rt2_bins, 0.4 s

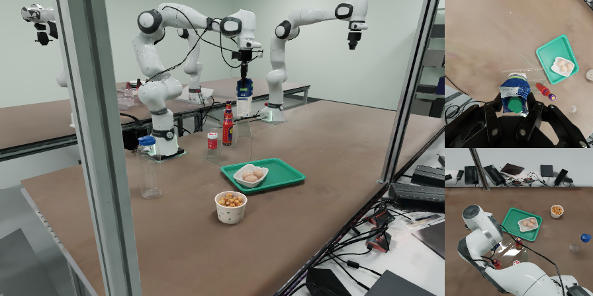R 254 354 374, 2 -6 -100, 63 -77 6, 52. Camera 1285 -834 614, -66 66 -36, 71 71 1

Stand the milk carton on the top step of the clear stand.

0 128 128 106 128 127 134 53
